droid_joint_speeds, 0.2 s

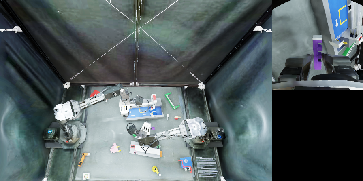R joints 10 23 3 -28 89 37, 36 -98 93, 54 -29 -79, 76 -23 60, 16. L joints 24 13 -19 -26 98 17, 80 64 263, -42 -13 -90, 91 2 -42, 25. Camera -204 28 1219, 43 -3 -90, -1 -100 3

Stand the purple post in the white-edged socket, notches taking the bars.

[-0.01, 0.47, -0.81, -0.69, 0.55, 0.20, 1.00, 0.25, 0.72, -0.45, -0.34, -0.02, 0.31, 0.62]
